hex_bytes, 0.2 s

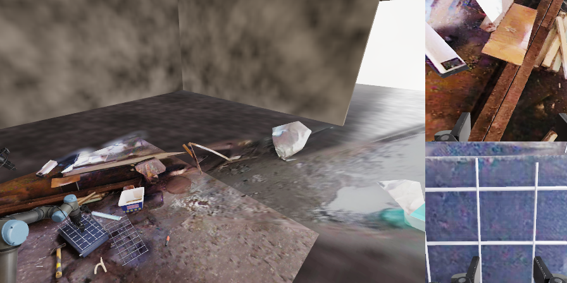R -1031 1352 1197, 0 100 0, 82 -1 -57, 57. L -1667 995 1521, 32 87 37, 74 2 -68, 87. Camera 1436, 0 44 90, 100 0 0

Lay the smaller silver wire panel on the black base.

7FE7FB844800800800CDF800800800800800800007
